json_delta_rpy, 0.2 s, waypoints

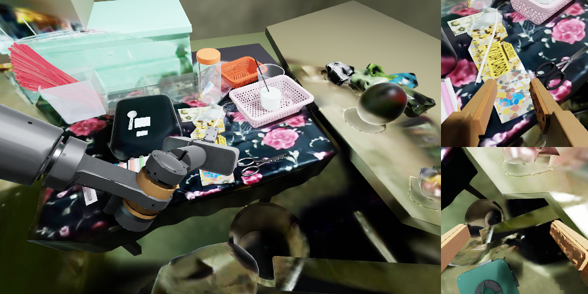R 448 -478 161, 48 -10 -87, -35 -93 -8, 72. L 683 10 127, 68 -19 -71, -27 -96 0, 27. Base. Head 0 52. Camera 341 -4 545, 64 0 -77, -1 -100 0

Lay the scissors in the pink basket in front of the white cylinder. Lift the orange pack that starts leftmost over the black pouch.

{"left": {"rotation": {"roll": 0.0, "pitch": 0.0, "yaw": 0.1}}, "base": {"forward": 0.3, "left": -3.1, "turn_left": 1.1}, "head": {"pan": 0.0, "tilt": -0.1}}
